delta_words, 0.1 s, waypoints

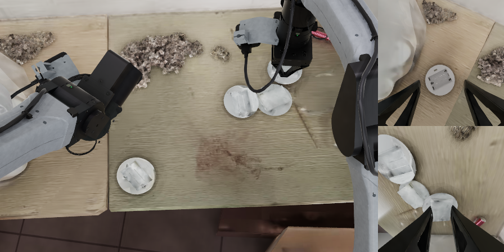R 193 803 437, 3 99 -10, 8 10 99, 36. L -190 786 333, -32 84 44, 82 2 57, 81. Camera 839, 1 93 36, 100 -1 0

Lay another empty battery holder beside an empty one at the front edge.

R left 1 up 13 away 3 tipaway 2 close 13 L left 1 tipaway 0 open 1
